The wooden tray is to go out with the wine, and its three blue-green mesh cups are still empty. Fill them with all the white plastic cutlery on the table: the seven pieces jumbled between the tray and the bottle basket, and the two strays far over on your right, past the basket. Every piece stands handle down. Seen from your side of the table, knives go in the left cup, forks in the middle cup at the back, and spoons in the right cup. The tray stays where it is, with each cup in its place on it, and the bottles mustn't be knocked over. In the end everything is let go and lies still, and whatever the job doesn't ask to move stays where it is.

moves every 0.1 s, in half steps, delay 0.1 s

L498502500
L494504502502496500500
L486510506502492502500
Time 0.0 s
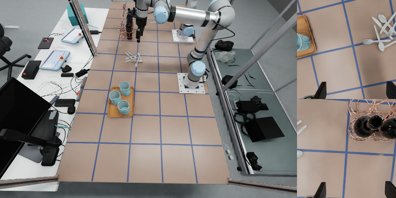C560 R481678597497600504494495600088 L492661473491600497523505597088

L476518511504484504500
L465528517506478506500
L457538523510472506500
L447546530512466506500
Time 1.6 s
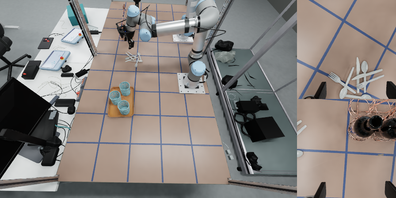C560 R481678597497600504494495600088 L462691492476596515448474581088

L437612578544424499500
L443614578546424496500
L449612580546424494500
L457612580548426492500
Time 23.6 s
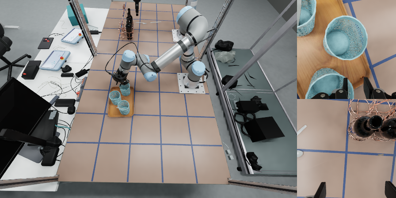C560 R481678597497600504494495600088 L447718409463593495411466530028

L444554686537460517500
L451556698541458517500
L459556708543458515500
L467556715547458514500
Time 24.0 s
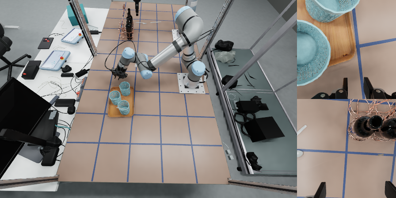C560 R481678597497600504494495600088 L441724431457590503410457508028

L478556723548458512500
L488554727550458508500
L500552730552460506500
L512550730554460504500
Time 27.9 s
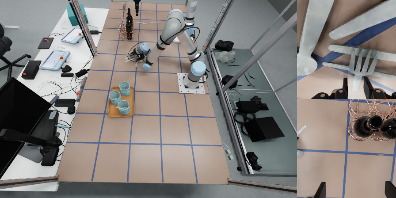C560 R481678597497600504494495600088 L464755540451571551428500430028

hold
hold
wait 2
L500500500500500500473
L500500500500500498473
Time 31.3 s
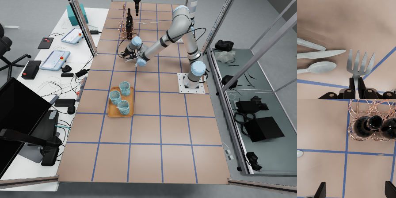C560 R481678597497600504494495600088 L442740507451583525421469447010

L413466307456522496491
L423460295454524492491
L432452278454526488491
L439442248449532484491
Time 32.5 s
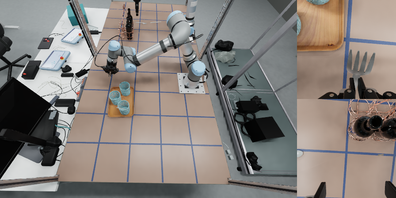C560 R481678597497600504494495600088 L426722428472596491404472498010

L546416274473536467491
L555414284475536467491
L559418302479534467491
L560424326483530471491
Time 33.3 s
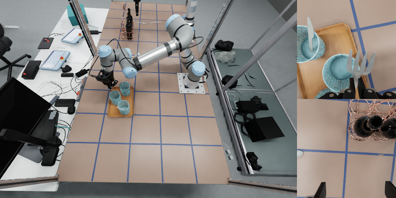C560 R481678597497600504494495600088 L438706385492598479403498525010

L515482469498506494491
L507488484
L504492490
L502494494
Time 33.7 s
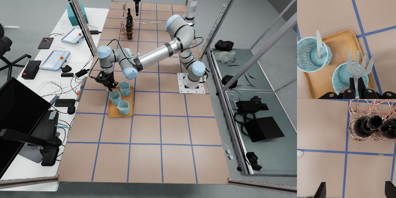C560 R481678597497600504494495600088 L440704382494598479404500528010

L500494494
L500496496
L500496498
hold
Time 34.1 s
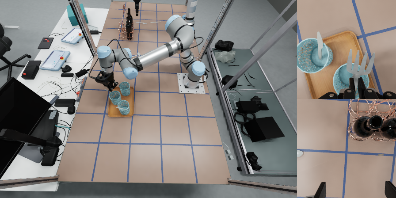C560 R481678597497600504494495600088 L440704382494598479404500528010

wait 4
L496544502
L496638508
L503728518
L505712520
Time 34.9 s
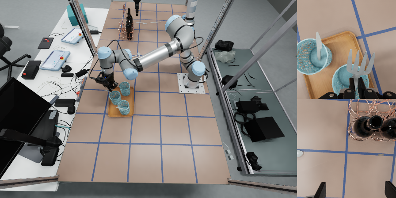C560 R481678597497600504494495600088 L439711382494597478404500528010

L513704522
L515640518
L512592514
L508554510
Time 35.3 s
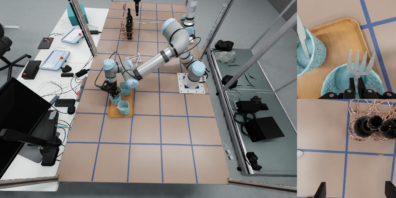C560 R481678597497600504494495600088 L440733384494597478404500528010

L504530506
L502518504
L502512502
L502506502
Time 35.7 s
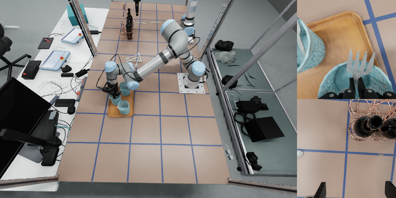C560 R481678597497600504494495600088 L441737384494597478404500528010

hold
hold
L500496500
L500496500
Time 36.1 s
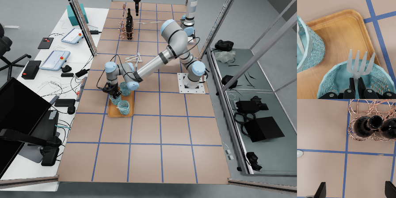C560 R481678597497600504494495600088 L441737385494598479404501528010

L500496500
L498496498
L498496498
L498496498
L498496498
hold
L500498500500500502518
L500498500500500500518
L500498500500500500518
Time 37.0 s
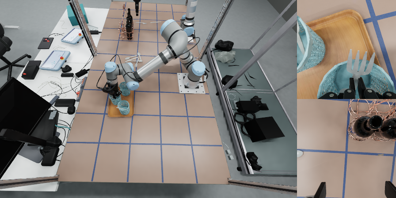C560 R481678597497600504494495600088 L441737384494597478404500528010

L500502500500500500518
L504456512500500500509
L507408522
L509384540510512494500
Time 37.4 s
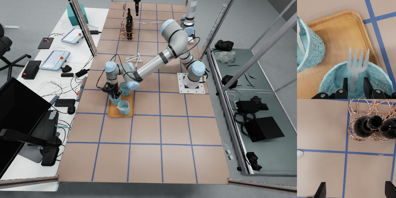C560 R481678597497600504494495600088 L441734385494597478404500528027

L512374556520524487500
L514378568527536481500
L515384576535542477500
L512412560527534481500
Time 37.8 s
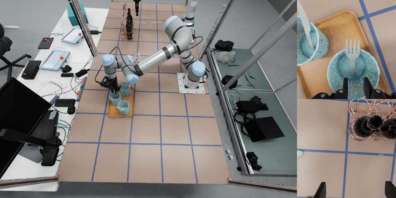C560 R481678597497600504494495600088 L442720391498599487407503538027

L507440544520524487500
L505466526512514494500
L500482514506508498500
L500492508
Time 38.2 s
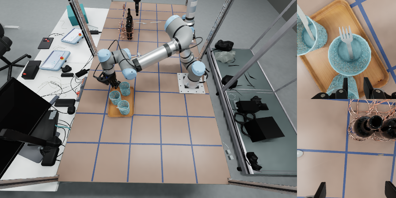C560 R481678597497600504494495600088 L444713396502600495412505547027

L498496506
L498498504
hold
hold
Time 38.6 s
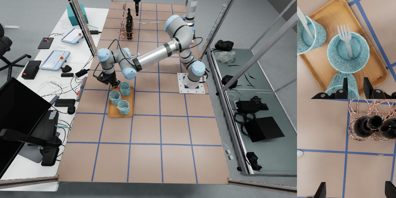C560 R481678597497600504494495600088 L443712396502600495412504548027

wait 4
L498504504500496500500
L496508510498492502500
L493514520496488502500
L489520530496484504500
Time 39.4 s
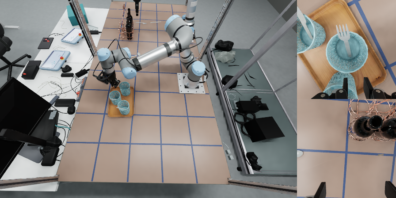C560 R481678597497600504494495600088 L443712397501600495411503546027

L485524541494478506500
L484528551494474508500
L480534561492468510500
L480538571492464512500
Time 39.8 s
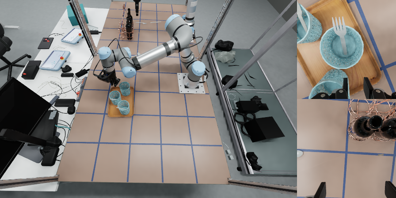C560 R481678597497600504494495600088 L441715403499600493407502538027

L479540579492460514500
L479542589493456518500
L479542597493454520500
L482544605493450522500
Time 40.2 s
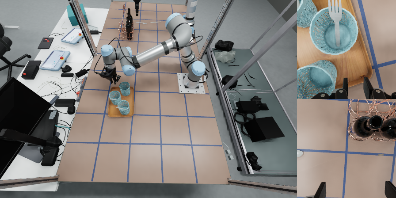C560 R481678597497600504494495600088 L438720413494599489402496521027

L484546611495446524500
L488546618497444528500
L492546624499442530500
L496546630501440532500
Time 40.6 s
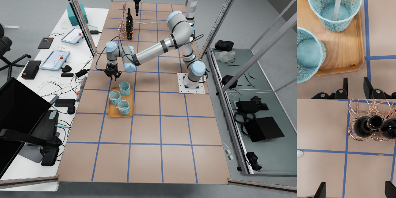C560 R481678597497600504494495600088 L436725426486598485401486499027

L503544634503438534500
L509542638507436536500
L515540640509436538500
L521538641513436540500
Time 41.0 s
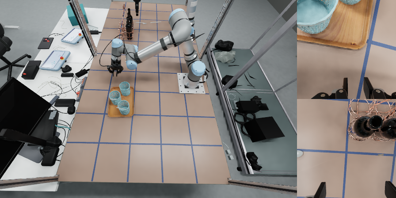C560 R481678597497600504494495600088 L436731443476595482408472473027

L529536643517436541500
L535534643519436541500
L543530641523436541500
L549526638525436541500
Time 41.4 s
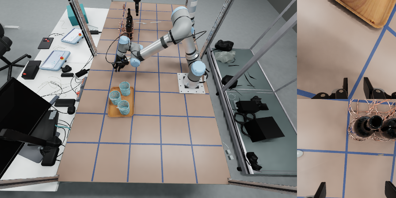C560 R481678597497600504494495600088 L439735460465592480425460448027

L555522634529438541500
L560520630531440541500
L566516624535442541500
L570514620537444541500
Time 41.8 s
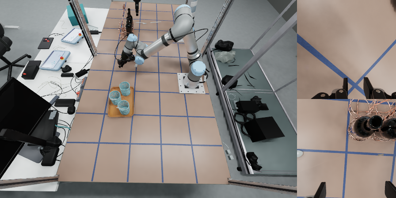C560 R481678597497600504494495600088 L445737477454587481448457426027

L574510614537446539500
L576508605539448537500
L577504599539452535500
L577502591541454533500
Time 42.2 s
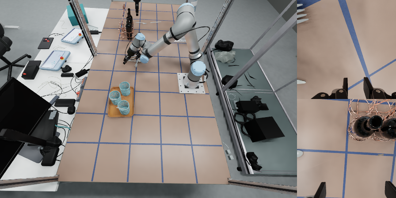C560 R481678597497600504494495600088 L454739490445582483474464411027

L577500583541458531500
L575500576539460527500
L572498568539464525500
L568496560537468523500
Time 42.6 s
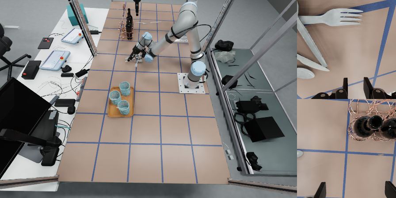C560 R481678597497600504494495600088 L462739501437577486494478403027

L564496552533470521500
L558496544531474517500
L551496536527478515500
L543496531522482511500
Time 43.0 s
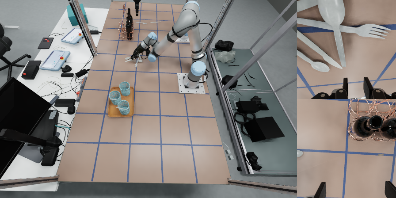C560 R481678597497600504494495600088 L470738507432573489507492401027

L535496523518486509500
L525498515512490506500
L516500507508494504500
L510500504
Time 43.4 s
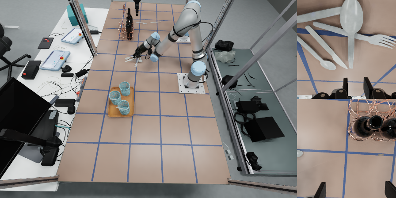C560 R481678597497600504494495600088 L473738510430571491512499401027

L506500500
hold
hold
hold
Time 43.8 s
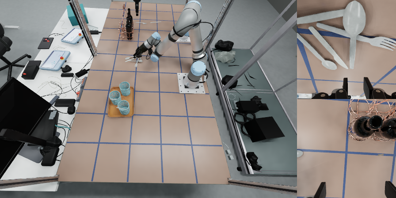C560 R481678597497600504494495600088 L474738510430571491513501401027

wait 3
L498534502
L498600506
L502634508
L502618508
L502584506
L500550504
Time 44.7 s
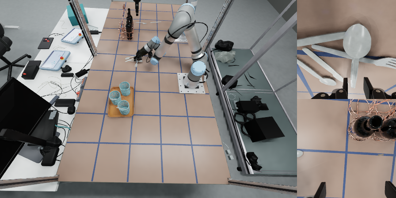C560 R481678597497600504494495600088 L474751511430571491513500401027

L500526502
L498514502
L498506500
hold
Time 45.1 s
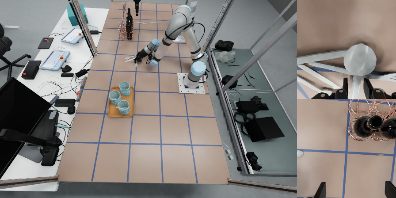C560 R481678597497600504494495600088 L475755511430571491513500401027

hold
hold
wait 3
L500498500
L498498502
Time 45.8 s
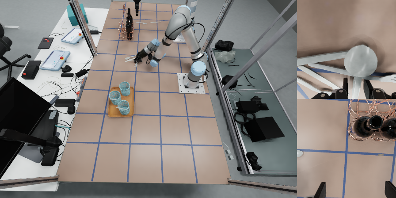C560 R481678597497600504494495600088 L474755511430571491513500401027

hold
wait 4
L500498500500500500473
L500498500500500500473
L500498500500500500473
